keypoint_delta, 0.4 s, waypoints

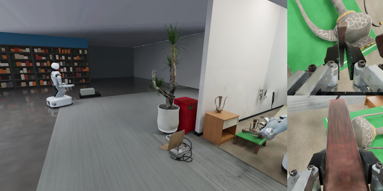R 1918 966 1827, -83 50 -25, -30 -1 95, 40. L 1708 966 1773, 12 79 60, 98 -20 7, 10. Camera 1271, 0 24 97, 100 0 0

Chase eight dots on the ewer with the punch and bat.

R484565446511500495527501416 L471492531482533454502528448
